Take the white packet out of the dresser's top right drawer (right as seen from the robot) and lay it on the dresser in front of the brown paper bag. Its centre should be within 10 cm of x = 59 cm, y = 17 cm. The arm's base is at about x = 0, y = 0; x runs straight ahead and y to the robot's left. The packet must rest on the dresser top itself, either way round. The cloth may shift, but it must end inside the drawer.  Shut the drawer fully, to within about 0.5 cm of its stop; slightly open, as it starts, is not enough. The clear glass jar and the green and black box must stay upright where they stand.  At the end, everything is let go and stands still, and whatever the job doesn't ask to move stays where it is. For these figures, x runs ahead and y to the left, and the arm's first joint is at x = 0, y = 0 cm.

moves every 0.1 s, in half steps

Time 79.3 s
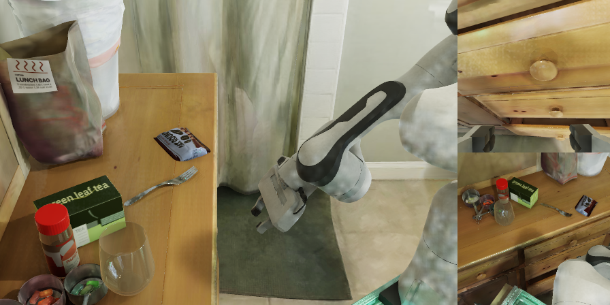C538 R516729481434570472487526596062e624615483

hold
hold
R499502504
R501502504
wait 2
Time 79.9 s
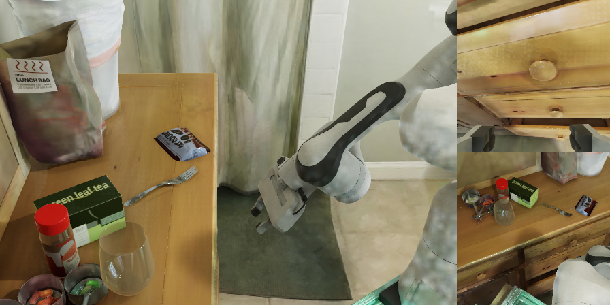C538 R516729481434570472487526596062e624615483

hold
hold
hold
hold
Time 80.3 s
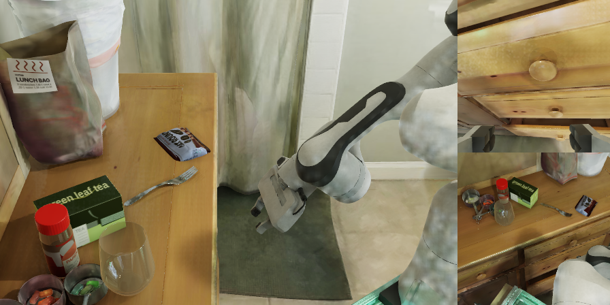C538 R516729481434570472487526596062e624616483

hold
hold
hold
hold
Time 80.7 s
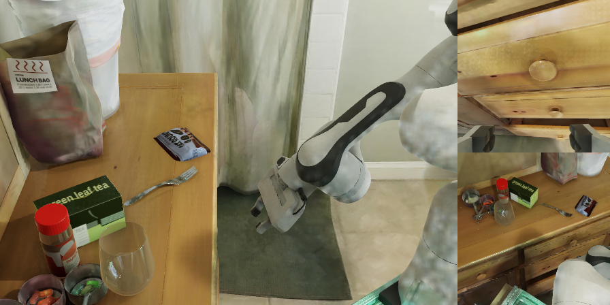C538 R516729481434570472487526596062e624616483

hold
hold
hold
hold
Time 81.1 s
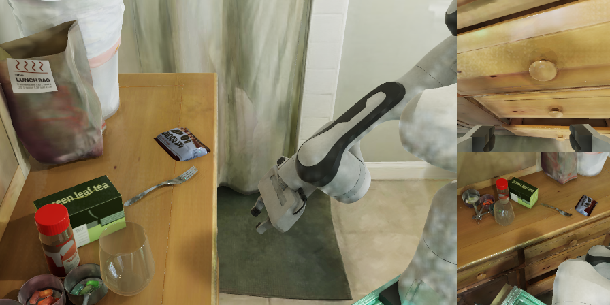C538 R516729481434570472487526596062e624616483

done
